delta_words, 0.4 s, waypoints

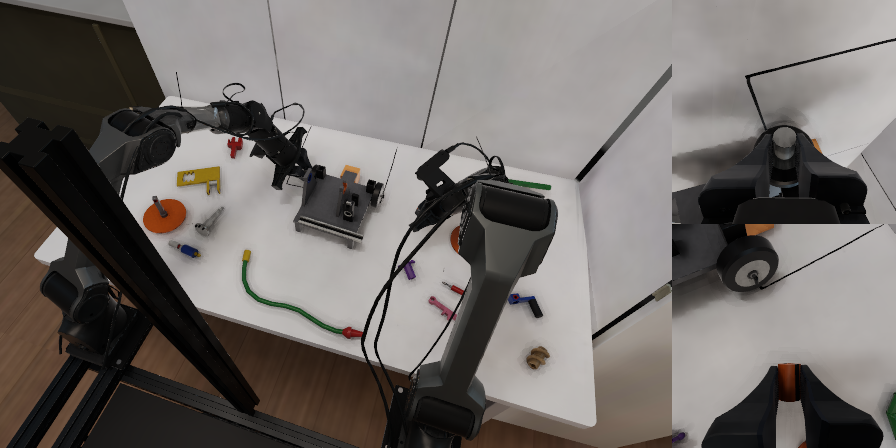R 201 751 565, -27 86 43, 75 -9 66, 20. L -74 761 687, 52 85 7, 34 -28 90, 20. Camera 799, 0 82 57, 100 0 0

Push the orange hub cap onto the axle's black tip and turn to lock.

R left 28 down 6 away 5 tipnear 4 cw 12 tipleft 6 close 20 L right 0 close 20
